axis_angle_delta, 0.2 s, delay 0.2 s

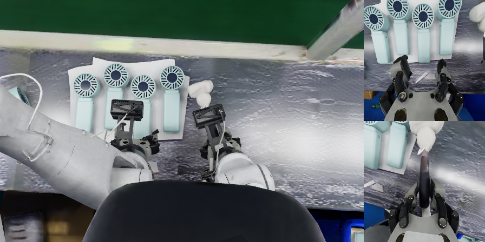R 314 -72 62, 51 20 -84, 35 -94 -1, 28. L 309 114 84, 55 2 -84, 2 -100 -1, 69. Camera 185 2 1029, 17 1 -99, 5 -100 0

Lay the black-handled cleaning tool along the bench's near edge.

right position: -3.0 -2.2 -0.2; rotation: -0.01 0.00 1.00 18.1; gripper: 0.0
left position: 0.0 0.0 0.0; rotation: -0.23 -0.41 -0.88 0.1; gripper: 7.0
